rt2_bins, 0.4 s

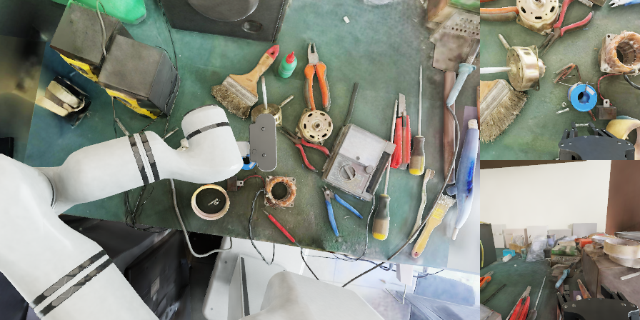R 421 -330 148, 93 24 -27, 25 -97 0, 64. L 254 277 42, -3 -2 -100, -94 -33 4, 27. Camera 235 240 692, 5 0 -100, 31 -95 2

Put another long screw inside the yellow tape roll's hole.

0 128 128 128 128 128 128 0 74 125 161 124 141 108 255
